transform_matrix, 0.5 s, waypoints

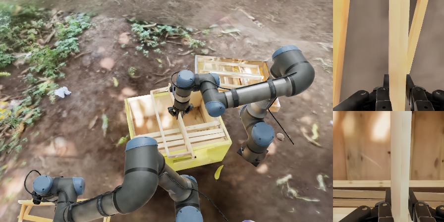R 378 -50 263, 7 0 -100, -54 -84 -4, 23. L 538 632 54, 9 -4 -100, 71 -70 9, 23. Camera -124 580 1349, 42 -44 -79, -73 -69 0
right matrix: 0.840 -0.538 0.068 0.378 -0.540 -0.842 0.000 -0.050 0.057 -0.037 -0.998 0.263; gripper: 0.023
left matrix: 0.699 0.709 0.092 0.538 0.714 -0.699 -0.039 0.632 0.036 0.093 -0.995 0.054; gripper: 0.023

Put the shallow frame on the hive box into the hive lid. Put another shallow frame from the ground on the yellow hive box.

right matrix: 0.794 -0.605 0.062 0.383 -0.606 -0.795 -0.001 -0.081 0.050 -0.037 -0.998 0.311; gripper: 0.000
left matrix: 0.745 0.660 0.094 0.532 0.665 -0.746 -0.036 0.609 0.046 0.089 -0.995 0.115; gripper: 0.000
